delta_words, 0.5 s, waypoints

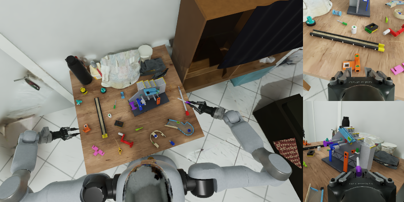R 244 1090 404, -83 28 47, 46 -12 88, 14. L -541 1194 225, 65 70 30, 51 -10 -85, 35. Camera 1264, -1 93 36, 100 1 0

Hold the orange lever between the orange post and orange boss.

R right 0 close 14 L left 5 down 7 near 2 tipnear 1 open 1
